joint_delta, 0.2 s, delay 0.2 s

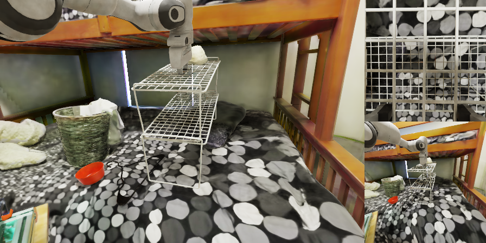R joints 18 27 0 -69 7 104 108, 683 240 448, 10 16 -98, -72 -67 -18, 57. Camera 251 -450 491, 50 82 -30, 85 -53 -4

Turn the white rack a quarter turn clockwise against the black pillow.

R500493500487499507500489
